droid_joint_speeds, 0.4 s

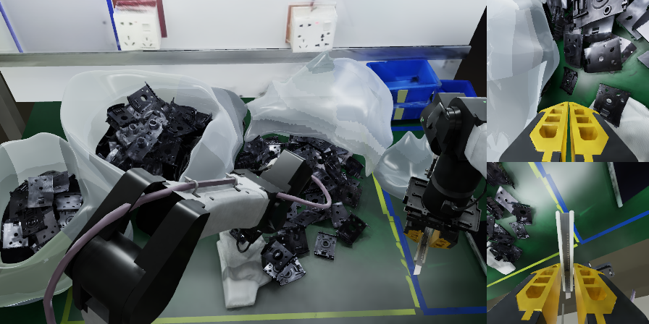R joints -3 85 74 -81 1 25, 240 -242 152, -4 -1 -100, -46 -89 2, 15. L joints -39 109 67 -28 -38 10, 373 62 58, 60 32 -73, -44 -63 -64, 0. Camera -132 55 776, 65 -2 -76, -4 -100 0

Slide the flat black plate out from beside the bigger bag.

[0.01, -0.01, -0.01, 0.01, 0.00, 0.00, 1.00, 0.00, 0.00, -0.01, 0.01, 0.00, -0.02, 1.00]
